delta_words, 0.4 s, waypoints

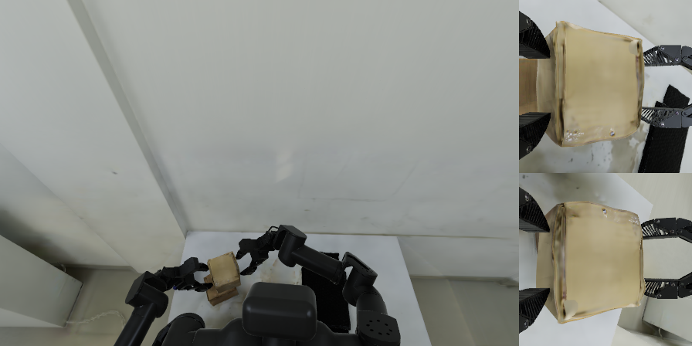R -85 1170 417, -61 78 -18, -32 -4 95, 61. L -222 1171 369, 59 77 26, 35 5 -94, 60. Camera 1388, 0 78 63, 100 0 0

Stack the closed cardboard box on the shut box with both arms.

R left 32 near 10 ccw 3 close 2 L left 22 near 14 ccw 2 tipright 1 close 1
